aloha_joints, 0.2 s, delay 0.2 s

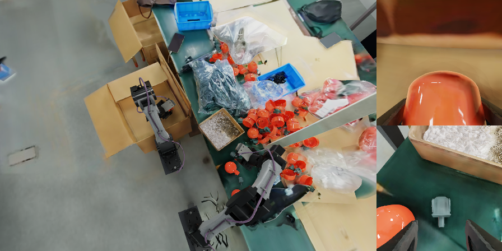R joints 25 134 105 -69 -34 -103, 339 56 366, -34 47 -81, 82 58 -1, 44. L joints 94 138 35 39 36 71, 80 524 192, 57 40 -72, 32 -91 -25, 60. Camera 46 42 1336, 10 26 -96, 94 -35 0
[1.632, 2.402, 0.609, 0.688, 0.636, 1.236, 0.67, 0.434, 2.344, 1.836, -1.203, -0.601, -1.791, 0.49]

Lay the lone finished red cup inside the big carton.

[1.633, 2.407, 0.618, 0.678, 0.673, 1.242, 0.21, 0.433, 2.338, 1.836, -1.202, -0.597, -1.787, 0.49]
